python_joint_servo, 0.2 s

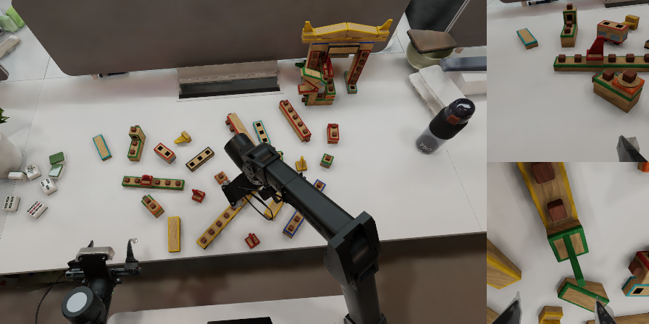R joints 34 120 106 -64 14 -86, 399 -88 93, 29 -10 -95, 85 49 20, 50. L joints 3 4 0 -12 0 7, 239 314 94, 95 3 -30, -1 -99 -11, 88. Camera 39 -28 903, 46 -1 -89, -7 -100 -2
right.servo_j([0.599, 2.094, 1.847, -1.125, 0.248, -1.500])
right.gripper.move(0.050)
left.servo_j([0.050, 0.069, 0.001, -0.203, 0.000, 0.126])
left.gripper.move(0.088)

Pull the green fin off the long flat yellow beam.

right.servo_j([0.625, 2.295, 2.142, -1.355, 0.263, -1.697])
right.gripper.move(0.049)
